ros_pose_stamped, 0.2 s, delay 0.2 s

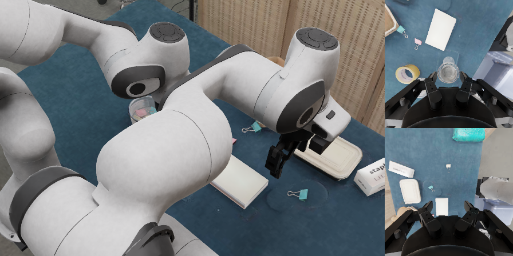R 330 -244 304, -2 -2 -100, -100 -3 2, 85. L 275 47 185, 0 -1 -100, -91 -42 0, 64. Camera -255 -526 1178, 45 43 -78, 69 -72 0
right_pose: {position: {x: 0.3296, y: -0.2436, z: 0.3043}, orientation: {x: 0.719, y: -0.695, z: 0.000, w: 0.011}}
right_gripper: {position: 0.0849}
left_pose: {position: {x: 0.2751, y: 0.0466, z: 0.1849}, orientation: {x: 0.843, y: -0.537, z: 0.002, w: 0.003}}
left_gripper: {position: 0.0635}

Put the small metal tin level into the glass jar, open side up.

left_pose: {position: {x: 0.2743, y: 0.0472, z: 0.2208}, orientation: {x: 0.843, y: -0.537, z: 0.002, w: 0.000}}
left_gripper: {position: 0.0850}
